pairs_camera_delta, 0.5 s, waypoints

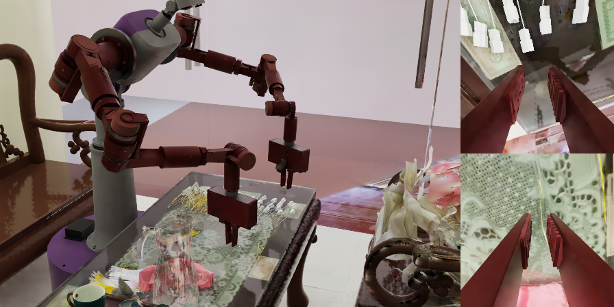R 4 271 1664, 0 94 35, 77 23 -59, 14. L 211 116 2025, -3 94 34, -69 -27 67, 22. Camera 866, 0 -94 -34

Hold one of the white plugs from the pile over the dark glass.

R: position x=+2 y=-1 z=-1 rotation rx=+0.1 ry=+0.0 rz=-0.3 grip=-2 | L: position x=-2 y=+27 z=-12 rotation rx=+0.7 ry=-10.7 rz=-5.6 grip=-1
